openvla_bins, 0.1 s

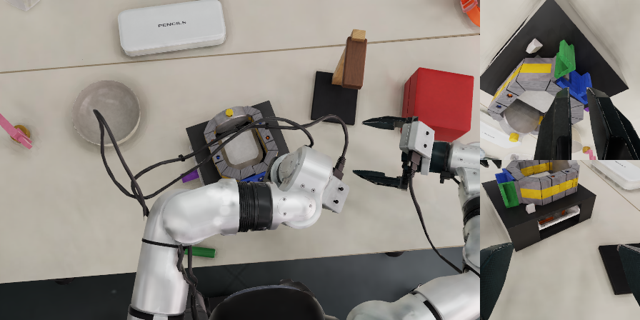R 207 -20 857, -92 -14 36, 24 -94 25, 82. L 54 35 825, -20 13 97, -36 91 -20, 14. Camera 938, 0 -24 -97

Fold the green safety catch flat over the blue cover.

128 128 128 128 128 128 255 131 128 128 126 125 100 40
